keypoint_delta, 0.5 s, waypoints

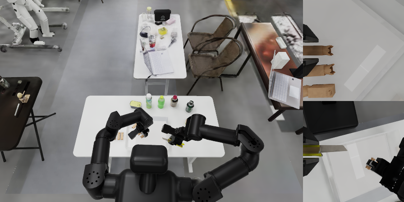R 136 1130 407, -32 94 13, 29 -3 96, 23. L -57 1344 539, 1 100 0, -64 0 77, 29. Camera 1378, 0 84 54, 100 0 0

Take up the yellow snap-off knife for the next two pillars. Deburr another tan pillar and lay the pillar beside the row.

R500500500507499522493501478 L500512499517500477480500522
